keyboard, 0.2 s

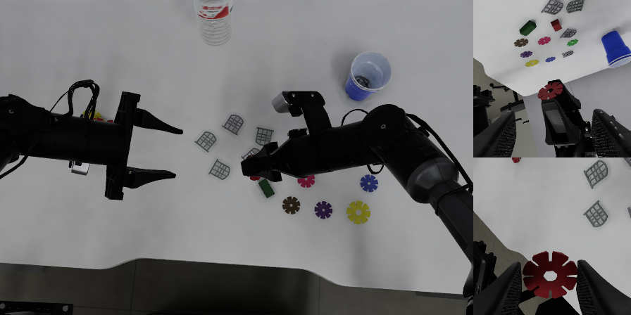R 34 721 171, -72 69 1, 66 69 29, 39. L -98 674 178, 81 59 3, 18 -30 94, 56. Camera 874, 0 97 24, 100 0 0

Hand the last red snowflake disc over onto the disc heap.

R> a18 r34 w12 i3 e4 j10 x11 L> d16 r21 w6 i2 q2 l6
